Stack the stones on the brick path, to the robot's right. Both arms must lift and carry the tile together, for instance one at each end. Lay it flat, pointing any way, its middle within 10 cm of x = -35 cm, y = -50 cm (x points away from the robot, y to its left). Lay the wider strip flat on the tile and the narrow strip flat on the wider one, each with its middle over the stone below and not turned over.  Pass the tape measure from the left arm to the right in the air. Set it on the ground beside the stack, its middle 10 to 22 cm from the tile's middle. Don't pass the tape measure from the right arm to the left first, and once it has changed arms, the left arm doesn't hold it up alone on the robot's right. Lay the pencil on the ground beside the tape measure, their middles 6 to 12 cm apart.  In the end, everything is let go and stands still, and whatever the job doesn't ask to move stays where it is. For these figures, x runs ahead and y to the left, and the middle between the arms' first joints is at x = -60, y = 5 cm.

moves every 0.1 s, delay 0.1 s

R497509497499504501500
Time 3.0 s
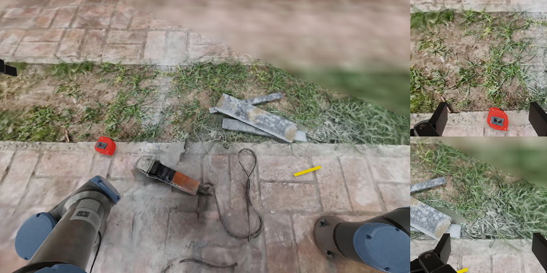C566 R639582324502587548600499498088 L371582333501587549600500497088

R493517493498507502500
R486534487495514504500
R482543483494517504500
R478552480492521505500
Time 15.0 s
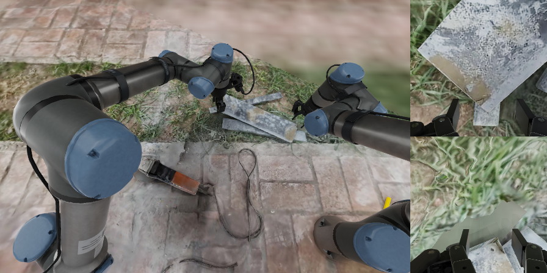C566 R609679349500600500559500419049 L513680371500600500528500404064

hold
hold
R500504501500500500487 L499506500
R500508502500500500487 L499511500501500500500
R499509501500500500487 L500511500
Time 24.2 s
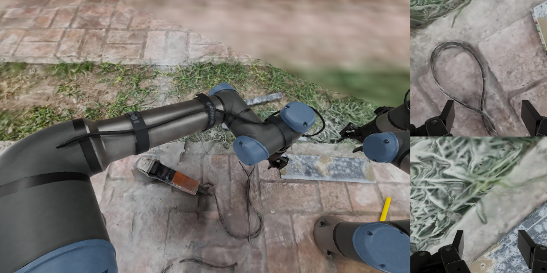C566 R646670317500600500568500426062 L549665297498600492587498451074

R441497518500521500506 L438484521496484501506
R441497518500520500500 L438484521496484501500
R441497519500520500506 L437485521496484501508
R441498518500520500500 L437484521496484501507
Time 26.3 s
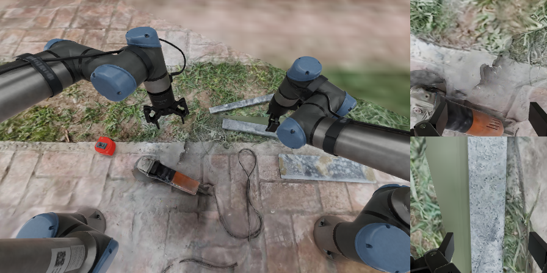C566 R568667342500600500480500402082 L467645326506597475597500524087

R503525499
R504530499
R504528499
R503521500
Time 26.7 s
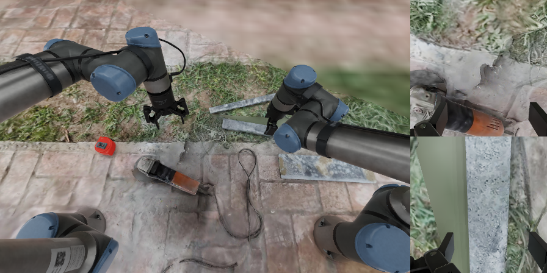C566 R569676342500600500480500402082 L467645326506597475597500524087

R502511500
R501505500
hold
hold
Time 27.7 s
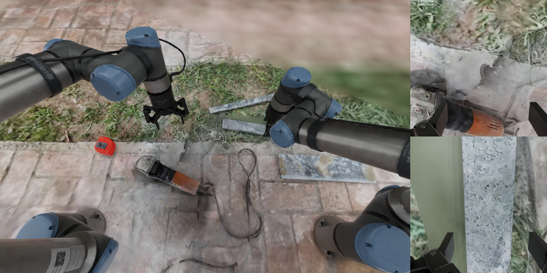C566 R569681342499600492480492402081 L467645326506597475597500524087

R499511500
R500507500500500500460
R500503500500500500460
R500499500500500500460
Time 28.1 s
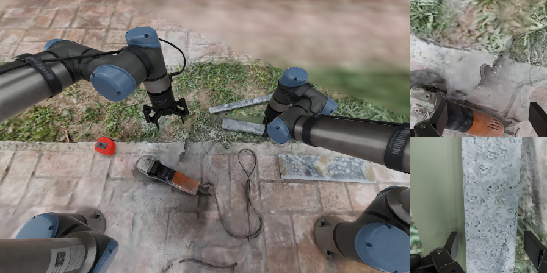C566 R569685342498599487481487403066 L467645326506597475597500524087

R500499500501500500460
R500499500500500500460
R500499500500500500460
R499499500500500500460
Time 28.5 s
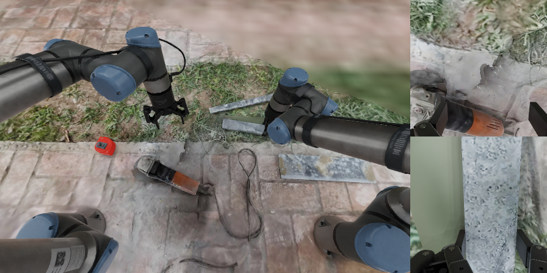C566 R570685341498599487480487403056 L467645326506597475597500524087

R499500501
hold
R500491501
R500483501
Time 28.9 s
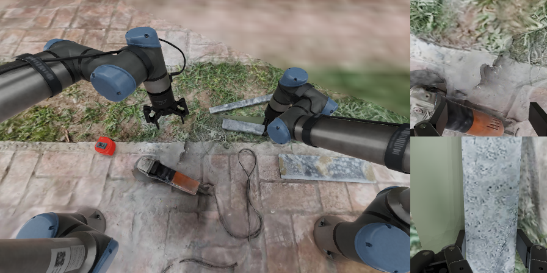C566 R570685341498599487480487403056 L467645326506597475597500524087

R505467497
R509457494
R528465480502498501490
R542480470504496500490
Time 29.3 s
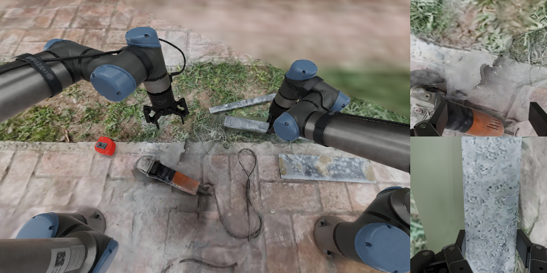C566 R572674339498599487481487403056 L467645326506597475597500524087

R555495460504495500490
R553496461504496500490
R554498460503497500490
R553498461504497500490
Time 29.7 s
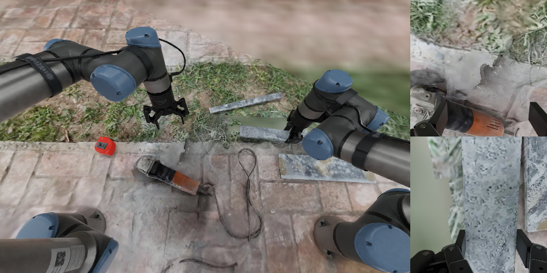C566 R590671325499600491486491401056 L467645326506597475597500524087

R553499461504496500490
R554499461504496500490
R554499460504496500490
R554499460504497500490
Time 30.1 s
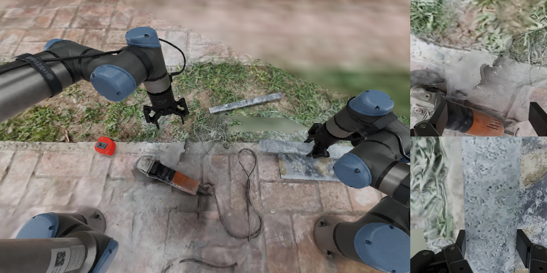C566 R609671310499600495490495401056 L467645326506597475597500524087

R552503461504497500490
R551506463503497499490
R533516476502498499490
R517523488
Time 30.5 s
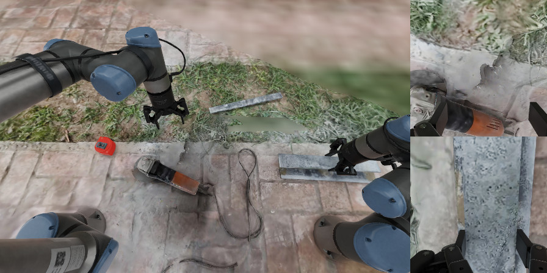C566 R627672296500600499494499400056 L467645326506597475597500524087

R502524499
R501519500
R500510501
R500504500
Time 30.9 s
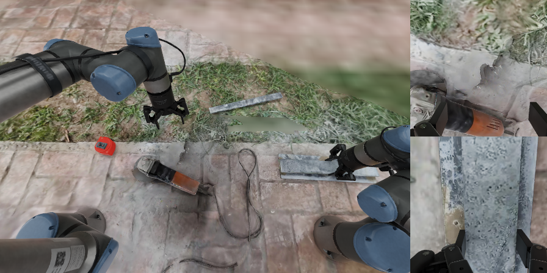C566 R630679295500600500494500400056 L467645326506597475597500524087

hold
hold
hold
hold
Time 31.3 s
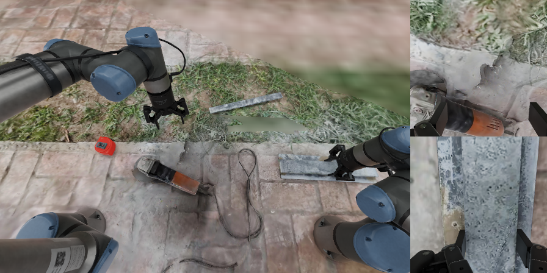C566 R630681295500600500494500400057 L467645326506597475597500524087

R500502503
R500504504
R500504504500500500526
R501502501500500500526
R501495500500500500526
R501489500500500500520
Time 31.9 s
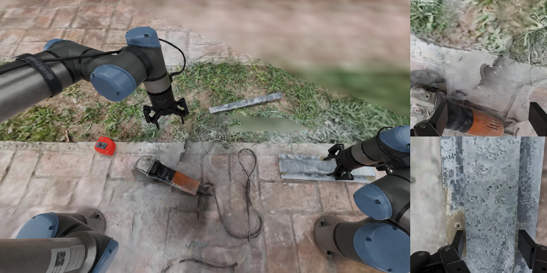C566 R630682295500600500494500400069 L467645326506597475597500524087

R496475505500499500507
R492465509
R476470526500497501500
R464483539500496501500
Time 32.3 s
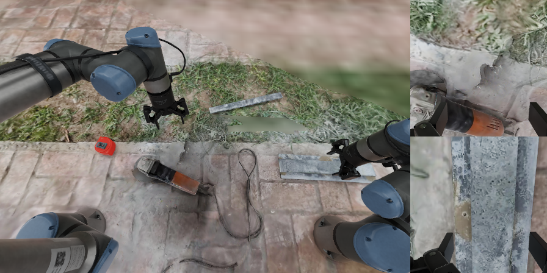C566 R628673298500600500495500400082 L467645326506597475597500524087

R453496549500495500500
R453497549500495500500
R453498549500495500500
R454498549500495500500
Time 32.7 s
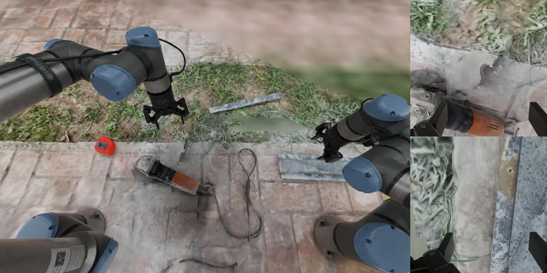C566 R615670312500600500500500400082 L467645326506597475597500524087

R453498549500495500495
R454498549500495500495
R454498549500495500494
R453498548500495500500
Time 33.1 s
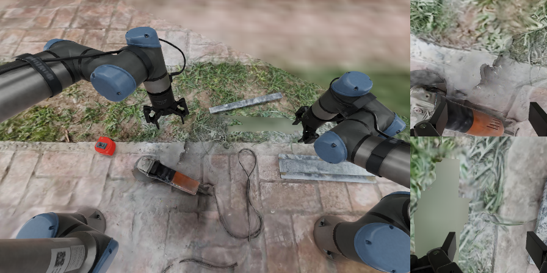C566 R596669332500600500507500400077 L467645326506597475597500524087

R453499549500495500500
R454499549500495500500
R454499549500495500500
R454498548500495500500
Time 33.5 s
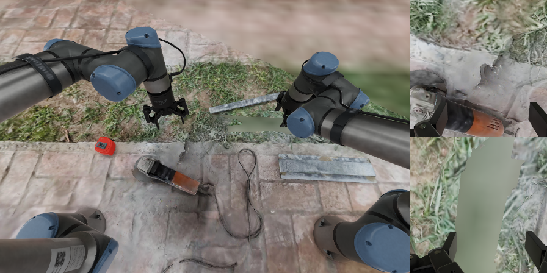C566 R580668350500600500513500401076 L467645326506597475597500524087

R453499549500495500500
R454499549500495500500
R455499547500495500495
R457499545500495500495
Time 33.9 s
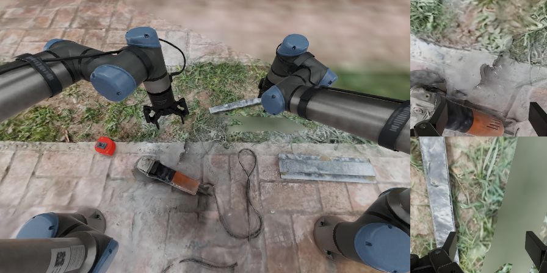C566 R563668368500600500519500402076 L467645326506597475597500524087

R466500535500497500495
R475500527499498500500
R488501512
R494500505
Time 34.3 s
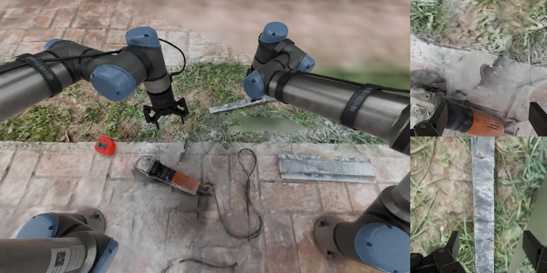C566 R552667381500600500523500403071 L467645326506597475597500524087

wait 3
R500507500
R500513500
R501522500500499500493
R501527500500499499493
